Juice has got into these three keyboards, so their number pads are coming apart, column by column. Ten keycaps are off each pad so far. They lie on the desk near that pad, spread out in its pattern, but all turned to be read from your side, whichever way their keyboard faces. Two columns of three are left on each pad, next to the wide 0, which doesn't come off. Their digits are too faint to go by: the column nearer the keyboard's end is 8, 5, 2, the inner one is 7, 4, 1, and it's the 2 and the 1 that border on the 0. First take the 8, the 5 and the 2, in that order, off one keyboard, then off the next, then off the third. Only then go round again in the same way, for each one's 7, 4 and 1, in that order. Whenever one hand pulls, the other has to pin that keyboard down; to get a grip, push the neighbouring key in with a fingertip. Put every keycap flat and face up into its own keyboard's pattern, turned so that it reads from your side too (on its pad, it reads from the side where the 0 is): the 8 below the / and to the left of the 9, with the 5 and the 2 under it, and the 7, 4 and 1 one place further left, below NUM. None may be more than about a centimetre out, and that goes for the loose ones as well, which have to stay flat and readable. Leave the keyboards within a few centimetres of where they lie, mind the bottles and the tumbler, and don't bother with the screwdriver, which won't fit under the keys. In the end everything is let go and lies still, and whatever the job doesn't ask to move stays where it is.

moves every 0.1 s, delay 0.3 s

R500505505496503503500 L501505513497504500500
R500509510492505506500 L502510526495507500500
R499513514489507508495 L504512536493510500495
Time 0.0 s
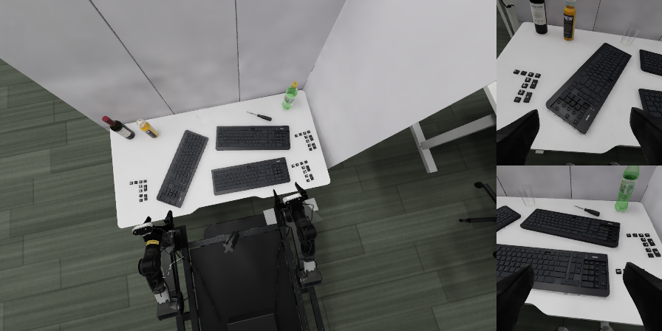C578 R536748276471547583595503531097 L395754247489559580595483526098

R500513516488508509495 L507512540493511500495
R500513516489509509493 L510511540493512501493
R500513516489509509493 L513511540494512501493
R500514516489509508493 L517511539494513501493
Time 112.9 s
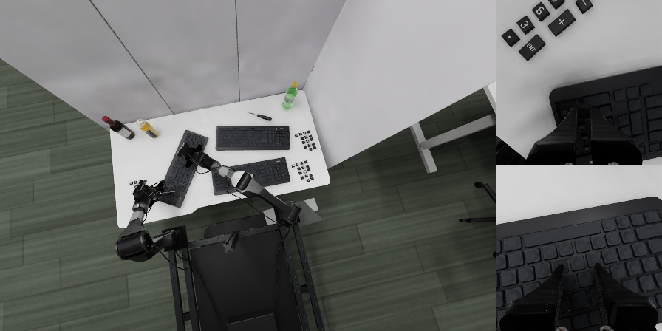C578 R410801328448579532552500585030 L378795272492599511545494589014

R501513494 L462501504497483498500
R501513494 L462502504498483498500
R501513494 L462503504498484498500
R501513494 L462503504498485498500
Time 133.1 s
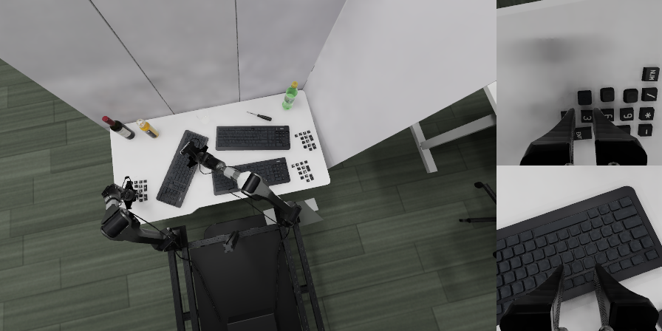C578 R421789324451581531564510576030 L347799270495600501495499600025

R531501496491513498500 L540488507500523501500
R531501496491512497500 L541490506500524501500
R531501496491513497500 L541492506499524500500
R531501496491513498500 L541493505499525500500
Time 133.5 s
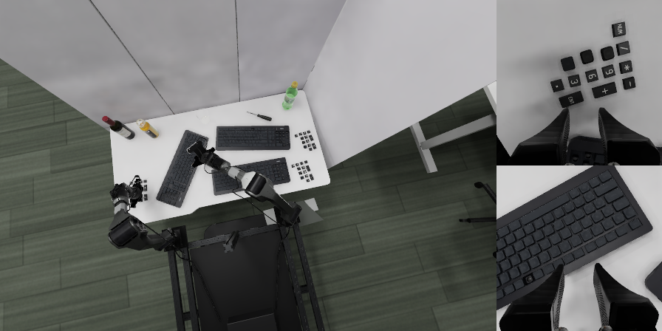C578 R429788323455584529572515567030 L357794272493600505514496599031

R531502496491513498500 L541494505499525500500
R531502496492513498500 L541494504499526500500
R531502495492514498500 L541494504499526501500
R531502494492514498500 L540495504498526501500
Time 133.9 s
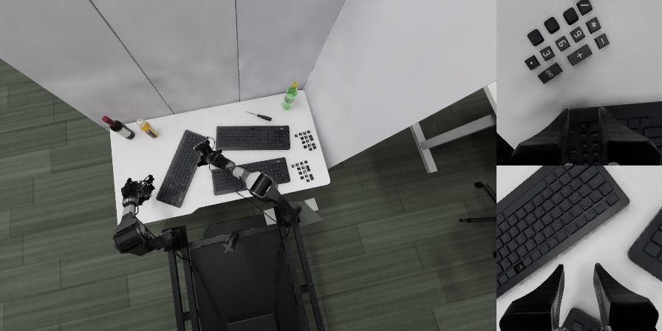C578 R438788323460587528580519556030 L370792275494600508539495592031

R531502495492514498500 L539496504498526501500
R532502495492514498500 L539496504498526500500
R532502495492514497500 L539496504499526500500
R532502494492514498500 L539496504499526501500
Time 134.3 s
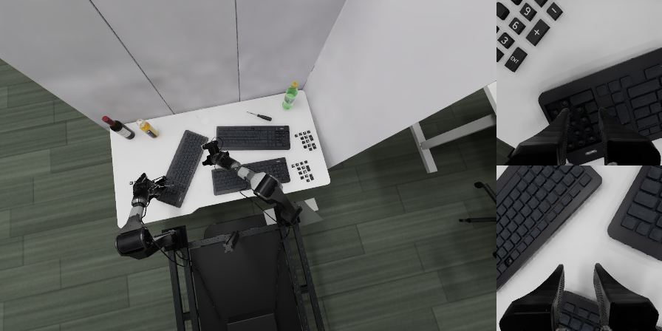C578 R448787321465590526588522541030 L385791278496600509566496575031

R531502494492515498500 L539495505499525501500
R531503494492515498500 L539495506500525501500
R531503494492515498500 L540495507500525501500
R532503494492515498500 L540496507499526501500
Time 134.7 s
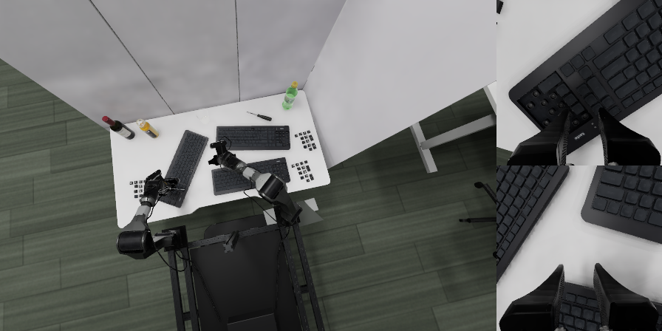C578 R457787321470592525593524526030 L397791280498600508585497553031

R532503494492515498500 L541497507499525501500
R532503494493516498500 L540497507499525501500
R531503493493516498500 L541497507500524501500
R531503493493516498500 L541497507500524501500
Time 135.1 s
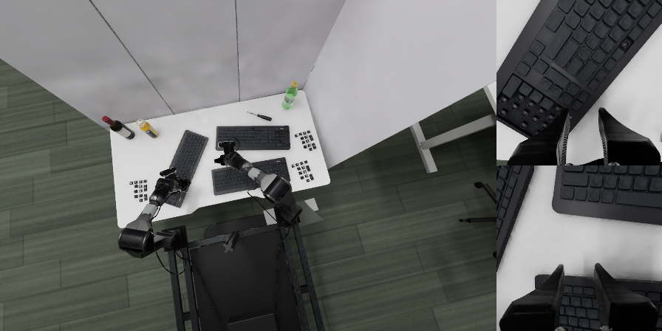C578 R466787320474594523596524510030 L410790282500600509596497528031

R532503493493516498500 L541497507500523501500
R532503493493516498500 L540497507500522501500
R532503493493516498500 L540497507501521500500
R532503493493517498500 L541497507501521500500
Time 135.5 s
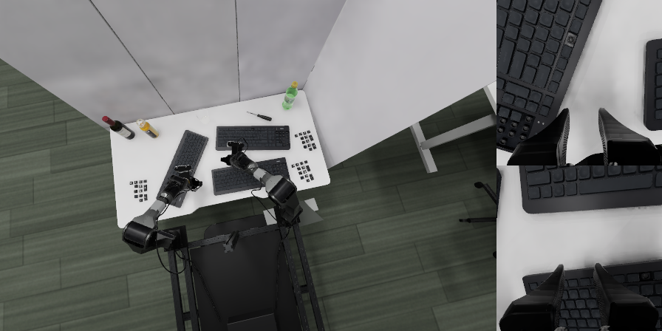C578 R474787319477595522597524495030 L422790285502600509600497506031

R532503492493517498500 L541497507501520500500
R532503492493517498500 L542497507502520500500
R532503492493517498500 L542497506502519500500
R531504492493518498500 L542497506502518500500
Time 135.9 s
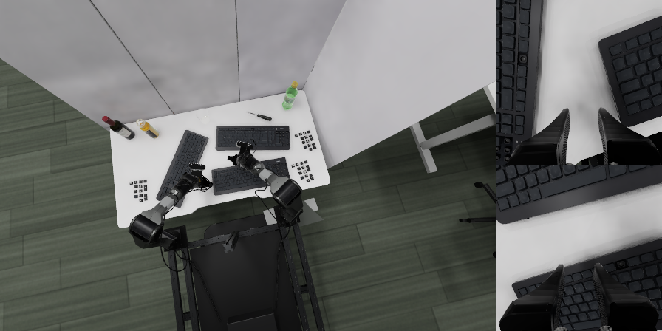C578 R484787319481596520595523477030 L436790288505599509598497483031

R531504492493518498500 L541497506502517500500
R531504492493518498500 L541498506502517500500
R530503491493518498500 L541498506503517500500
R530503491493518498500 L541498506503517499500
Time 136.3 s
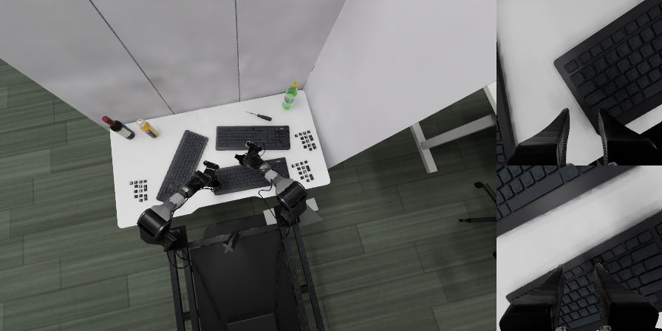C578 R493787318485597519589521459030 L450791291507599510593497464031

R530504491493517498500 L541498506503516499500
R529504491493517498500 L541498506504515499500
R529504491494518498500 L541499506504515499500
R528504491494518498500 L541500506504515499500
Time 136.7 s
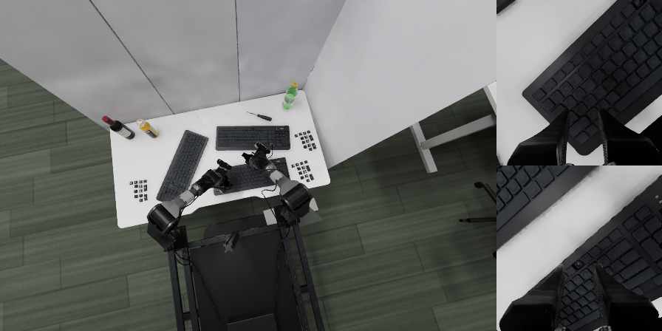C578 R502788317489598517579519442030 L463792293510599512585497448031

R528504491494518498500 L538503505503514499500
R528504491493518498500 L535506504502513499500
R527504491493518498500 L529508504502511500500
R527505490493518498500 L525508503501509500500
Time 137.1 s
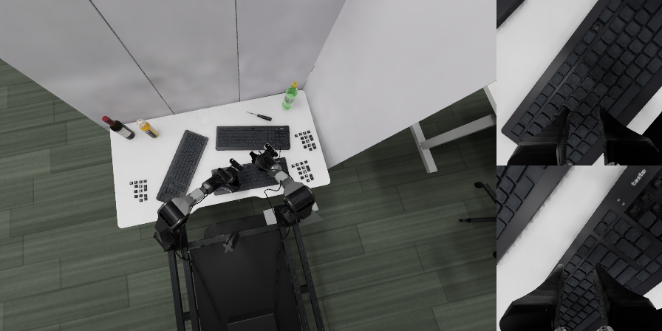C578 R511788316492599515567517428030 L476793296514598513576498435031

R526506490493517498500 L521507502501507500500
R526506490493517498500 L518505501501506500500
R524507490493517498500 L513506500500505501500
R523508490492518498500 L508507499499503501500
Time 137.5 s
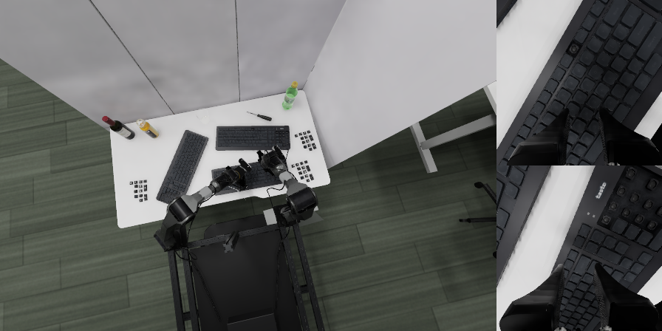C578 R520789316495599512553513416030 L485798298515598513569499428031

R521509491492516498500 L505506499
R519511491491515498500 L503505499499502501500
R517512490491513498500 L503504499499502501500
R515513490491512498500 L503505499
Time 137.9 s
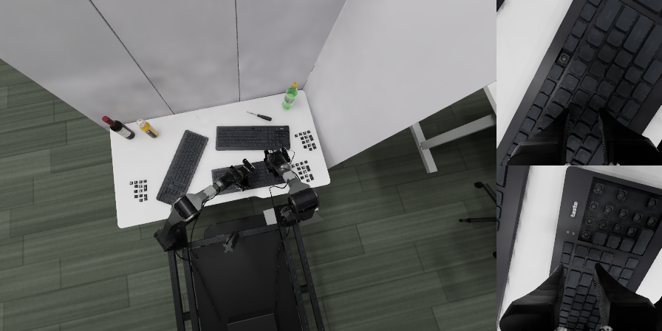C578 R528791315497600509537509407030 L488801298515598512566499425031

R514512490491511498500 L502507498499501501500
R513511490491510498500 L502508498
R509509490492507498500 L501508498498501502500
R505506491494504498500 L501510497
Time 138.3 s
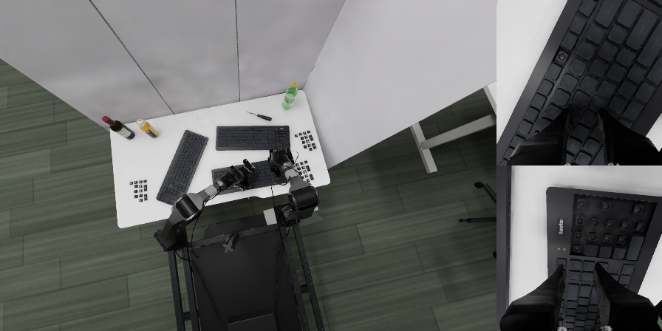C578 R533793315499600505524505403030 L488803298514598511566500425031

R503507492495503498500 L501511497
R503510493495502498500 L501512497
R503512493495502499500 L500513497
R503512493496501499500 L500513497
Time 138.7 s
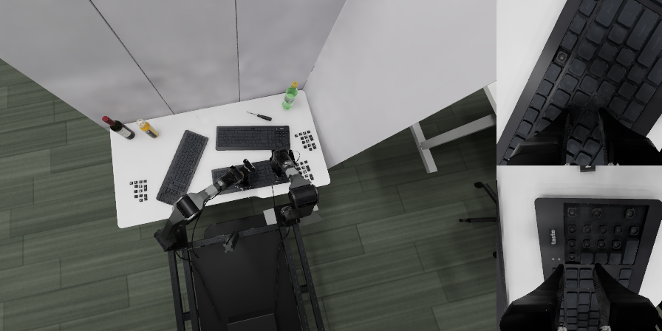C578 R535795314499600501518501402030 L488803298513599511566500425031

R502509494497501499500 L500513497
R502507495497501499500 L500513497
R502505495497501499500 L500513497
R502505495497501499500 L500513497
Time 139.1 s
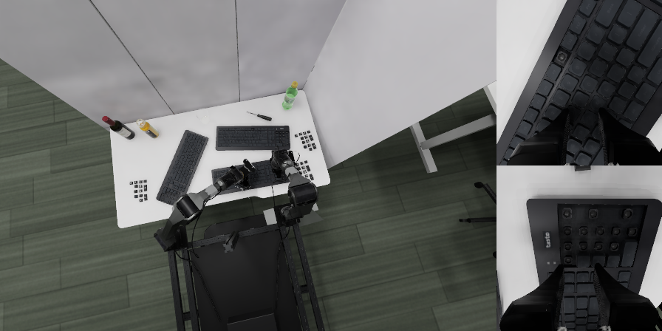C578 R535797313500600499517499402030 L488803298513599511566500425031

R502505495497501499500 L500513497
R502505494497501499500 L500513497
R502504495497501499500 L500513497
R502502497 L500513497
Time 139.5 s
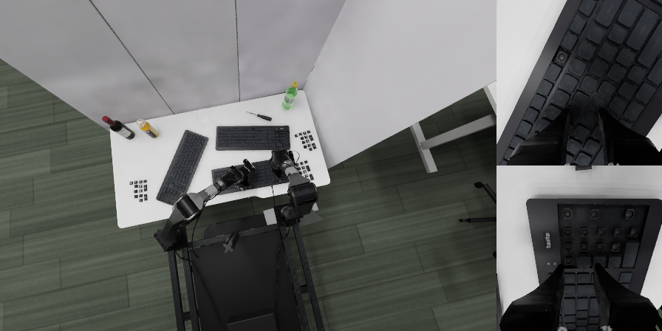C578 R535798313500600499517499402030 L488803298513599511566500425031

L500513497
L500513497
L500513497
L500513497
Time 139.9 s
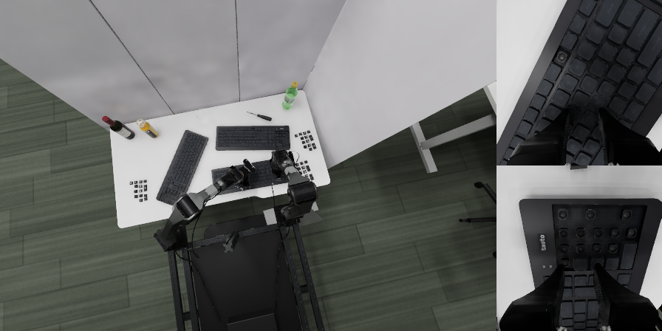C578 R536799312500600498517498401030 L488803298513599511566500425031

L500513497
R501502500 L500513497
R502504500 L500513497
R501505500 L500513497
R500506500 L500513497
R500506501 L500513497
R500506501 L500513497
R500506501 L500513497
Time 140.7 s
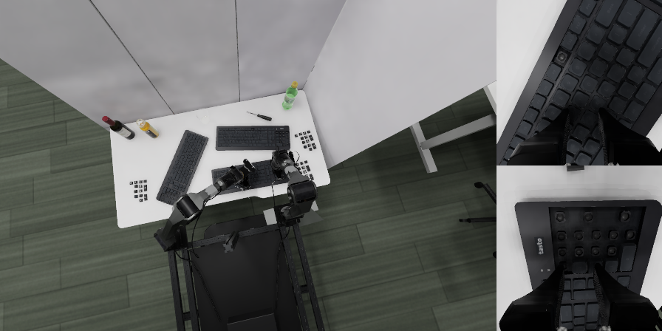C578 R536800312501600496516496401030 L488803298513599511566500425031

R500506500 L500513497
R500506499 L500513497
R501506498 L500513497
R501505498 L500513497
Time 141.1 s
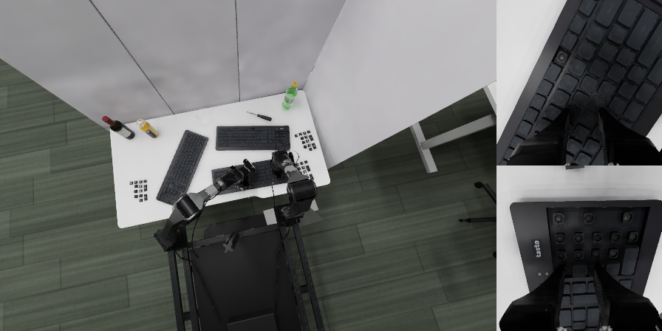C578 R536802312501600496516496401030 L488803298513599511566500425031

R501505498 L500513497
R501505498 L500513497
R501505498 L500513497
R501505498500499500495 L500513497
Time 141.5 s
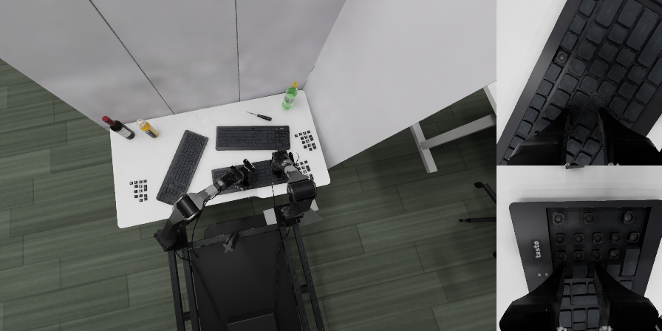C578 R536802312501600497516497401030 L488803298513599511566500425031

R501505498500499500495 L500513497
R501505497500499500493 L500513497
R501504497500500500493 L500513497
R501504497499500500493 L500513497
R501504497499500500493 L500513497
R500504497499500500493 L500513497
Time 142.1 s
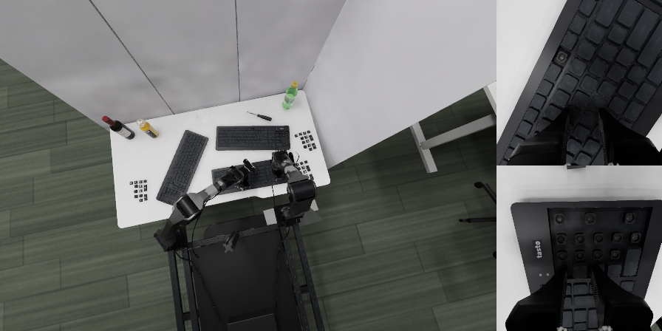C578 R536802312500600497516497401023 L488803298513599511566500425031

R500504497499500500493 L500513497
R500504498499500500494 L500513497
R500504498500500500494 L500513497
R500504498499500500495 L500513497
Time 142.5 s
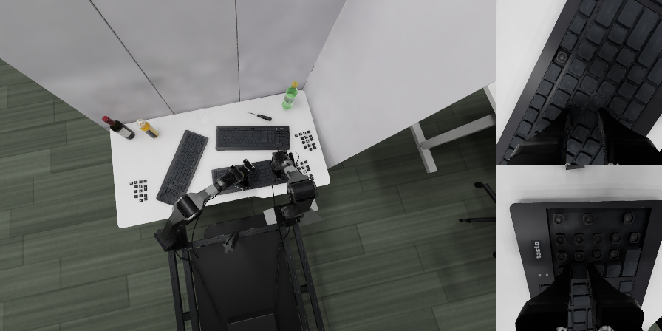C578 R536802312500600497515497401015 L488803298513599511566500425031

R500504498499500500495 L500513497
R500497499501499500507 L500513497
R500489500503500501500 L500513497
R500486499504500501500 L500513497
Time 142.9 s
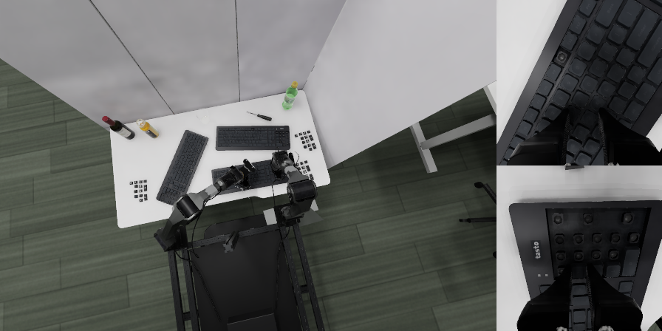C578 R536802312500600497515497401014 L488803298513599511566500425031

R499483500506500501500 L500513497
R499485500504500501500 L500513497
R499489501 L500513497
R500493500 L500513497
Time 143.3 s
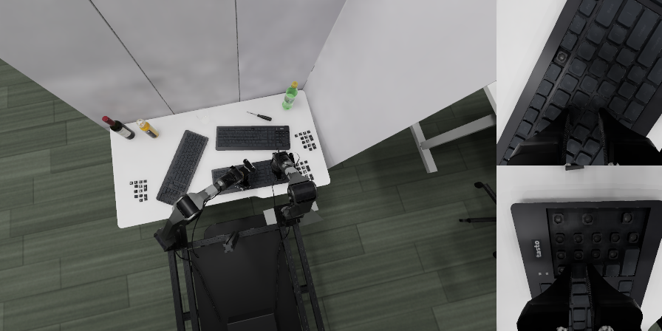C578 R536800311499600501515501401014 L488803298513599511566500425031

R499494501 L500513497
R499494501 L500513497
R499493501 L500513497
R499495501 L500513497
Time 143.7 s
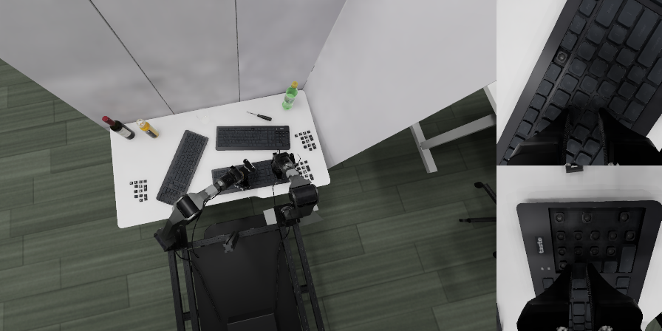C578 R536799311499600502515502401014 L488803298513599511566500425031

R499496502 L500513497
R499498502 L500513497
R499498502 L500513497
R499498503 L500513497
